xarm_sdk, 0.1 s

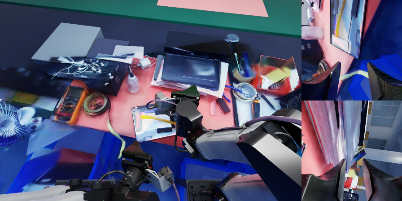R 354 -165 97, 97 -12 -21, 20 -5 98, 30. L 137 43 44, 78 -37 -50, -59 -20 -78, 49. Camera 61 -2 558, 47 0 -88, 0 -100 0
right.set_servo_cartesian([353.8, -165.5, 97.1, 102.0, -1.2, 83.0])
right.set_gripper_position(296)
left.set_servo_cartesian([136.8, 43.1, 44.4, -122.8, -22.4, -101.7])
left.set_gripper_position(478)

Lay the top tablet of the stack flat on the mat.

right.set_servo_cartesian([365.9, -168.6, 68.4, 105.6, 1.7, 81.5])
right.set_gripper_position(292)
left.set_servo_cartesian([136.9, 42.6, 17.3, -124.9, -11.7, -101.0])
left.set_gripper_position(468)
